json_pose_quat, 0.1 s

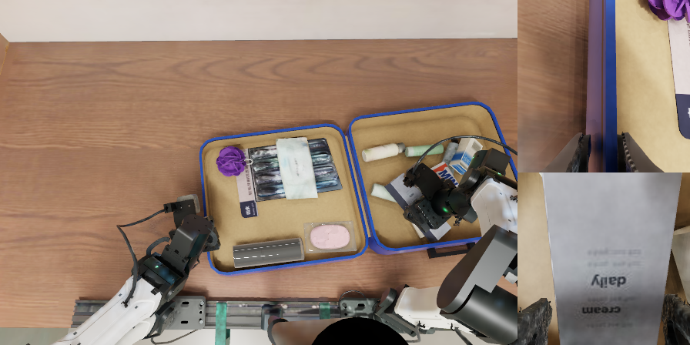R 241 -343 61, 15 20 -97, 62 -78 -7, 68. L 206 160 44, 64 -16 -75, 13 -94 31, 15. Camera 18 16 914, 34 2 -94, 1 -100 -2
{"right": {"position": [0.241, -0.343, 0.061], "rotation": [0.071, -0.939, -0.320, -0.105], "gripper": 0.068}, "left": {"position": [0.206, 0.160, 0.044], "rotation": [0.125, 0.929, 0.115, 0.329], "gripper": 0.015}}

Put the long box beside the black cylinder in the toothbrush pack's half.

{"right": {"position": [0.240, -0.344, 0.058], "rotation": [0.069, -0.941, -0.317, -0.097], "gripper": 0.067}, "left": {"gripper": 0.008}}
